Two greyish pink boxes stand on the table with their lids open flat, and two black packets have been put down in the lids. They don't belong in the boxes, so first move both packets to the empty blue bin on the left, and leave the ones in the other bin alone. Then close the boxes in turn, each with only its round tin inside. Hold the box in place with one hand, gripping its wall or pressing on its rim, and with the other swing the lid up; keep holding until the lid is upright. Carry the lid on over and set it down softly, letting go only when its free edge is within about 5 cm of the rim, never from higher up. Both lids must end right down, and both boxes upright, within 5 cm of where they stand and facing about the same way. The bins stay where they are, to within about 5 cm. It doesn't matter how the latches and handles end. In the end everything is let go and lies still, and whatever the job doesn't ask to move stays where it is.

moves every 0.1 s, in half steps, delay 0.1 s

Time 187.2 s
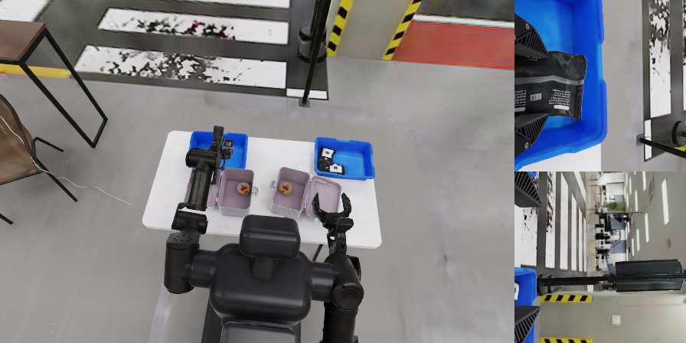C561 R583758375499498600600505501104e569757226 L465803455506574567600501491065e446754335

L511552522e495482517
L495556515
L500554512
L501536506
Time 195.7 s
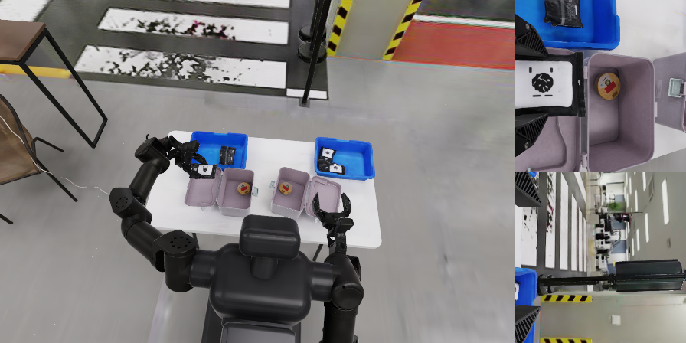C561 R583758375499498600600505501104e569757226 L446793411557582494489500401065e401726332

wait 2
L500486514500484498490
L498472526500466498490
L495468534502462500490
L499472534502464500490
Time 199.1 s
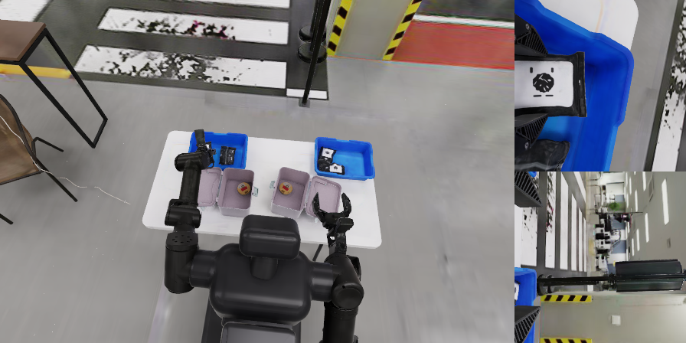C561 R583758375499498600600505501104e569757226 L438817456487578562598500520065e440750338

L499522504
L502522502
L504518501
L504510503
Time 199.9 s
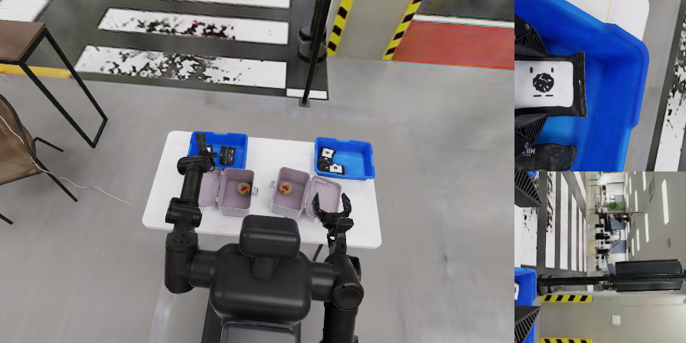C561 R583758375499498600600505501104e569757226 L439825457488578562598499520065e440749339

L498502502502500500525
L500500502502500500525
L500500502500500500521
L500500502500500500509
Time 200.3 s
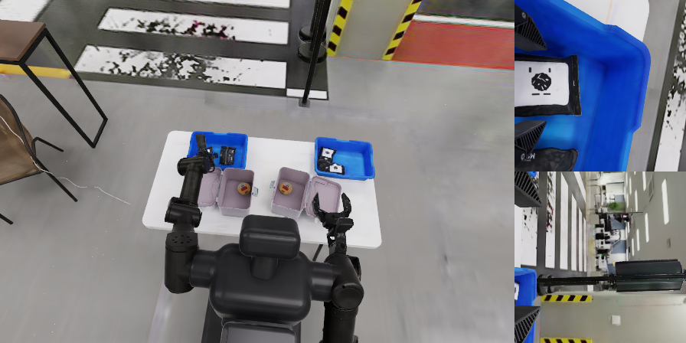C561 R583758375499498600600505501104e569757226 L438827457487578562598500520084e440748339

hold
hold
hold
R486506500498494498500 L501470494
R472510498497488495500 L502440488501498496500
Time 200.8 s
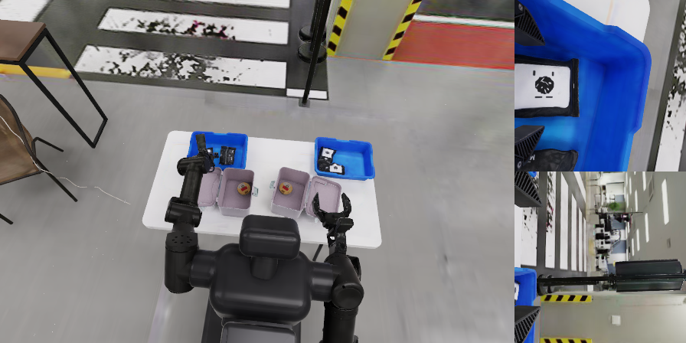C561 R583758375499498600600504501104e570757226 L438826456487578561598500520089e439749339

R466514497495486495500e564484492 L496424489505498497500
R478512497496492497500e572482491 L495454495
R472512498495488495500 L495464479506498491500
R464518496495486495500 L493458456507496483500
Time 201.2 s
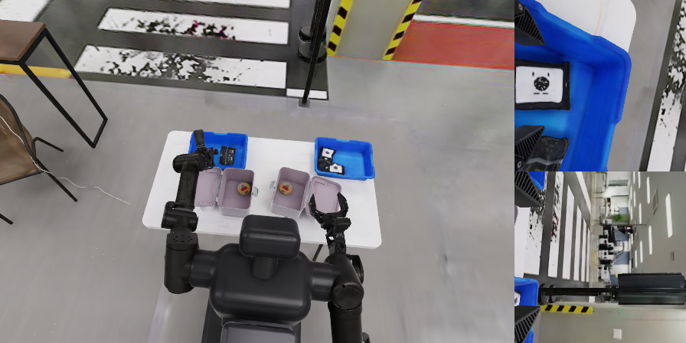C561 R578759374491500600600501509104e579754225 L439814454489577563598497521089e436752334

R464512496495486495500e554484503 L485450455511496483500
R460516496493484495494e564482506 L488456449513496484500
R450520494493478491494 L487462439513496482500e468536424
R464512496497486495495 L486480459506496489500e472520449
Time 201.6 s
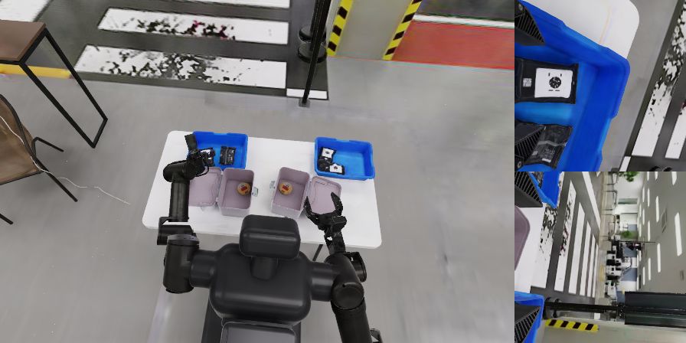C561 R570762374480505598598498520102e588752226 L438805444498573569596482522089e431760322

R468514497495486495493 L483484465506496491500
R456518497493482493495 L495476457508496485500
R448516498495480493492 L486480445511496483500
R446514497495478493493 L491480444511496483500
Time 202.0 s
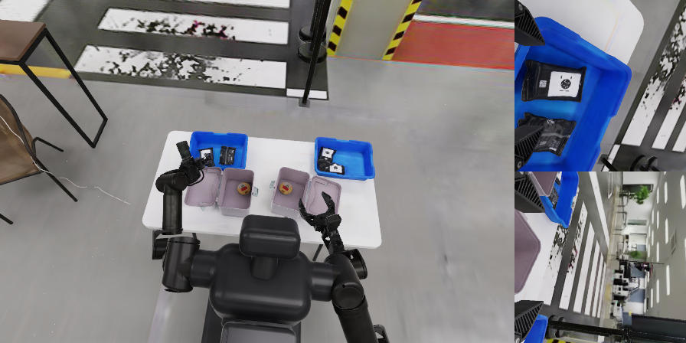C561 R562766373469510595595495531095e594751228 L437800436504569573593471523089e428764311

R448518498493478491491 L489482444509496483500
R448516498493478491493 L492480446509496483500
R446514497495478493491 L488482445509496483500
R448514498495478493494 L491484444509496483500e484504423
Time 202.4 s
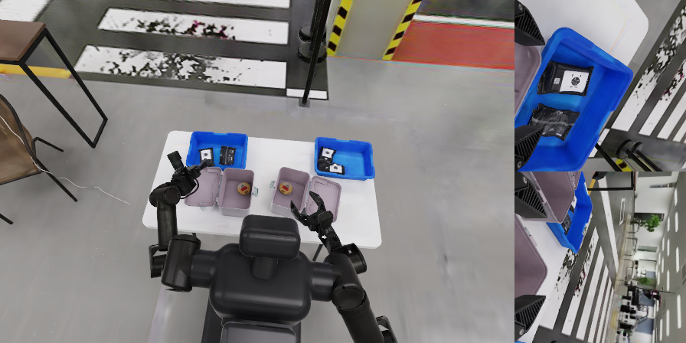C561 R551770372456517588588492546086e599752233 L436796425510562577588458522089e427768297

R448516498493478491491 L487486443509494483495e481500418
R448516498493478491494 L487488441508496485495
R446512497495478493491 L489488442508496485495
R448514498495478493493 L489488442508496485500
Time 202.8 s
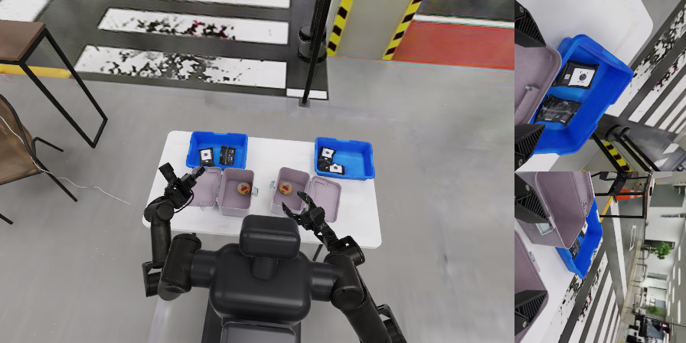C561 R542774371445523580581490558078e604753239 L435793415515556581582447521087e425769283

R450518498493478491491 L489490440509496483500e493486416
R450518498493478491493 L487492439509496483500e488478413
R448516498495478493491 L487498439508496485500
R450516498495480493494 L489496440508496485500
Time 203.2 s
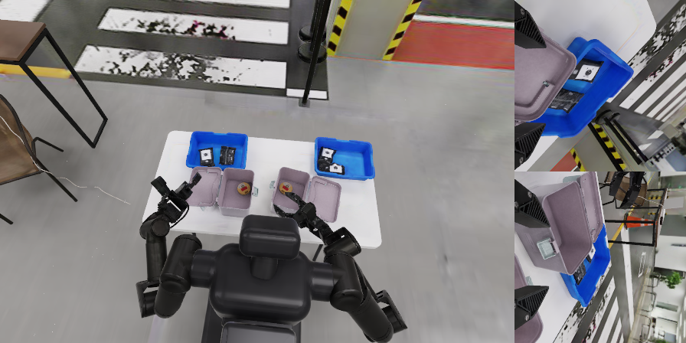C561 R530778370434531568568489572067e608755249 L433789402521546586573434518085e425766265

R450518498493480491491 L489498440509496483500e498468421
R449516500493478491494 L487500441509494483500e490460421
R449516500495478491491 L490510438506496485500
R449516500495478491494 L496510439507498483500
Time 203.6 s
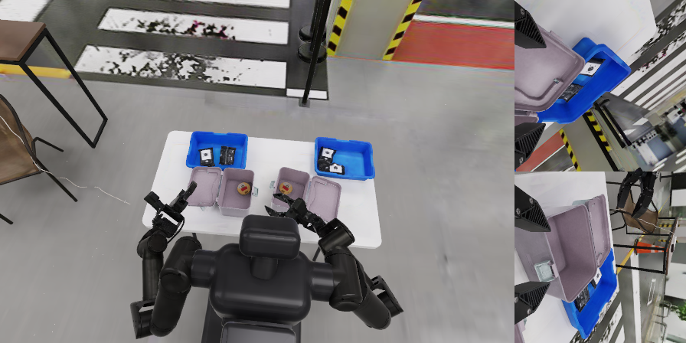C561 R519782369426539555556489582059e609758260 L431788390523537590564425514085e425760250

R448518498495478493491 L489512440506496485495e502458438
R449516500495480493493 L489514442506494485495e491452440
R449518500493480493493 L495528441507496483500
R447514500495478493500 L495534444507498483500
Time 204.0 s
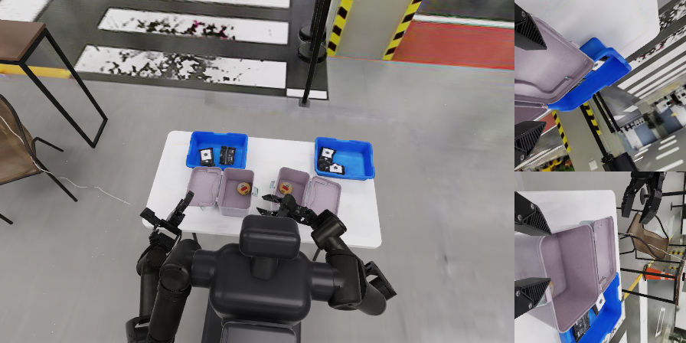C561 R509786368421545542542491590050e607760272 L430789379525527593554416510081e427753238

R449516500495478491500 L491544452507496483500e496474473
R449518500493478491500 L492548458507496483500e484476483
R451516502495480493500 L499558467505498485500
R459514504497484493500 L497552479504496486500
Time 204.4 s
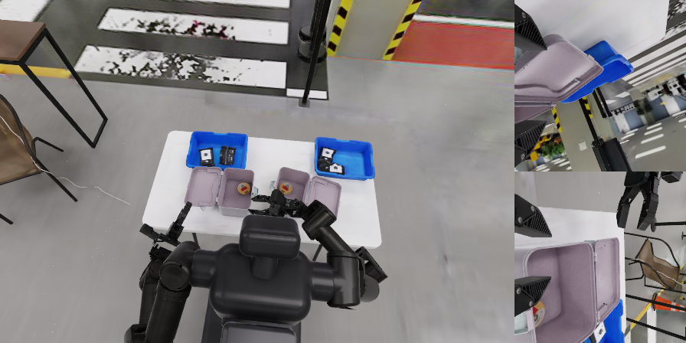C561 R499790367418551526527493596047e604761285 L429796370526517595543410505080e427749234

R469512501497488495500 L498540489504496490500e482500509
R474508500497488495500 L499532496503498492500e470496513
R480510501497490495500 L503530496501500492500
R481506503498492498500 L500526498501498492500
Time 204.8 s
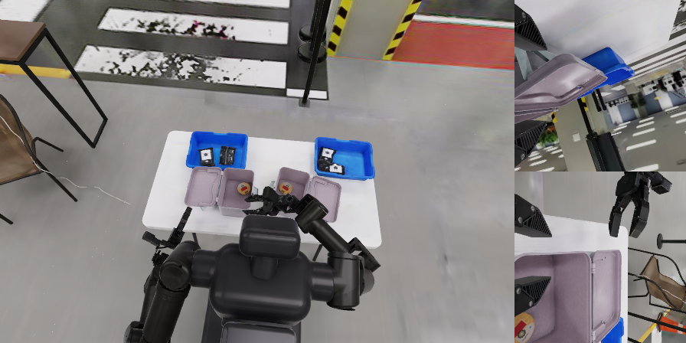C561 R493792367418555517518495598047e600762293 L429804368526512596536407502080e425750236

R486508502498494498500 L498518500
R488506502498494498500 L498518500503498496500e478498513
R490504500 L500514500e471496514
R489504502500496498500 L504518499501502496500
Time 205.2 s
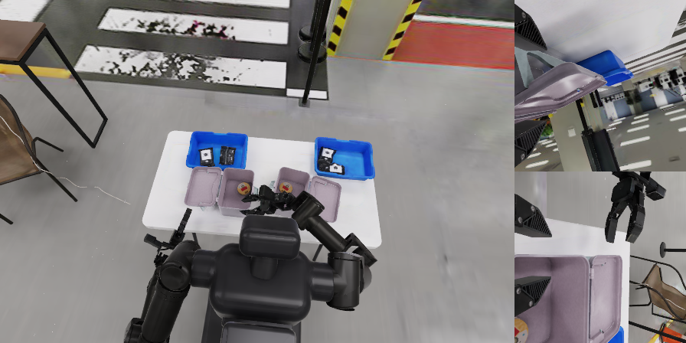C561 R490794367418556513513497599047e598761297 L429807368525509597533406501080e424751238

R488506500498494498500 L502518498
R492504501 L498512502500500498500
R496502501 L500504502
R500500502 L500502500
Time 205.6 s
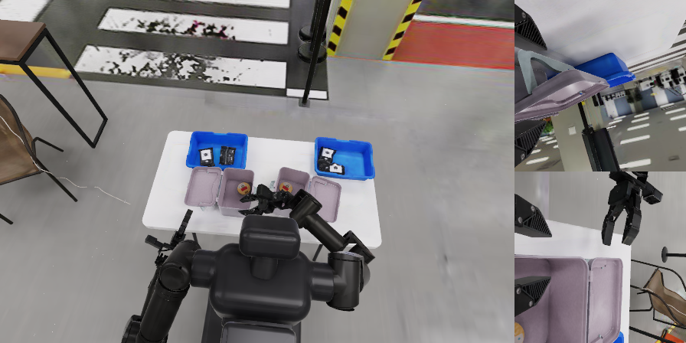C561 R488795367419557510511497599047e597761299 L429809368525508596531405500080e422751239

Le489496502
Le489496502
hold
hold
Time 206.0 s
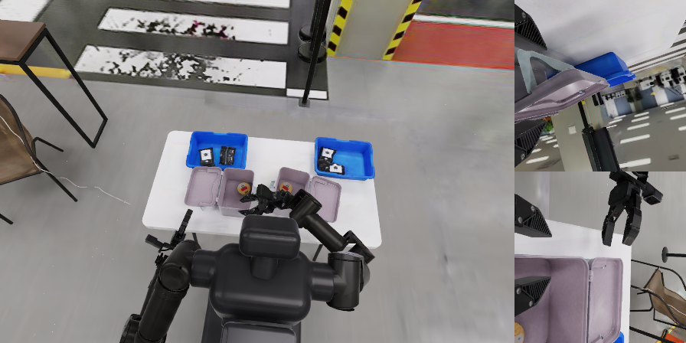C561 R488795367419557510511497599047e597761299 L429809368525508596531405500080e421751240

hold
hold
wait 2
R492524501 L505502521
R483546503 L509506542500498500500
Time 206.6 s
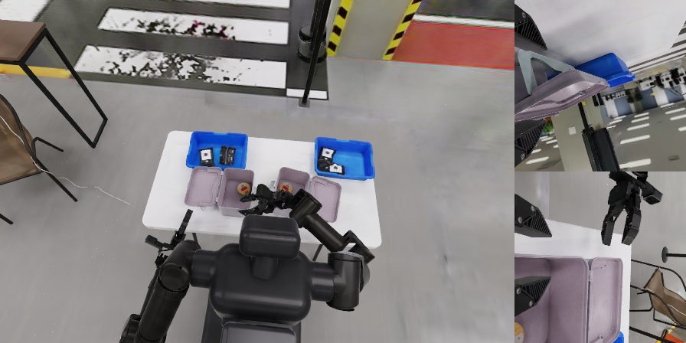C561 R488795367419557510510497599047e596761299 L430810368525508596531405500080e421752240

R480554501 L512502549
R480552499 L512502540
R482538497498500500460 L507502530500500500493
R484528497498500500460 L504500523500500500493e489506518
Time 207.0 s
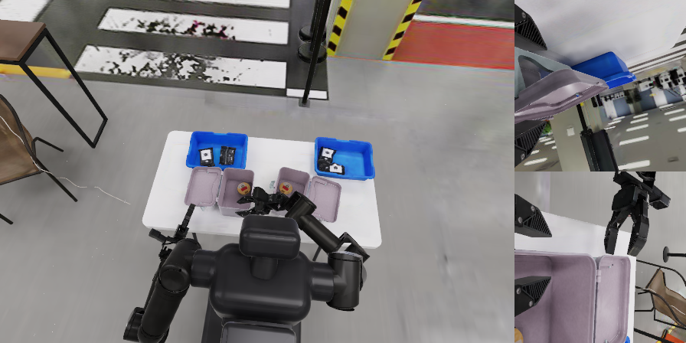C561 R484804368419557510510497599042e593763299 L431811376524508597531405500080e421755245

R488514498500500500463 L503500517500500500489e486502514
R492510497500500500482 L504500511500500500492
R496506499500500500495 L503500507500500500490
R498506500498500500495 L501498506500500500493
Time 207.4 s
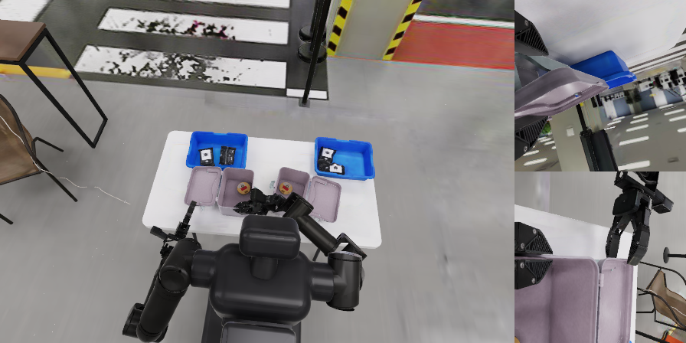C561 R482806368418557510510497599006e591764299 L432811379525508597531405500069e420756247

R502506498498500498495 L499490506503500505486
R502506498 L497482506505500509489
R502506498 L495462503507500517485
R502506498 L492446499510500528490
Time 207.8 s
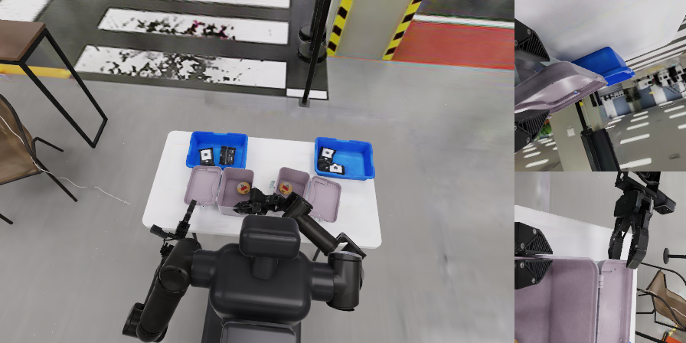C561 R482806368418557510510497599006e590764300 L432809380524508597536407499056e420756247

R502504498 L496432499511500534490
R502504498 L504426499512500536494
R502504498 L514426498512502536493
R502504498 L518432499511502534495e485474481
